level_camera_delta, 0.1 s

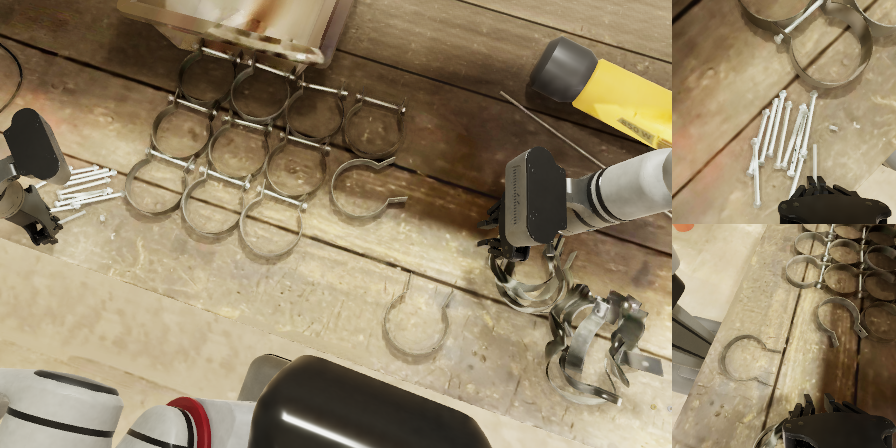R 205 751 170, -37 93 2, 4 0 100, 19. L -432 847 207, 0 100 -1, 44 -1 -90, 4. Camera 855, 0 97 24, 100 0 0

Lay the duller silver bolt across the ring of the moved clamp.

R500500500500500500501 L503484502500500500496
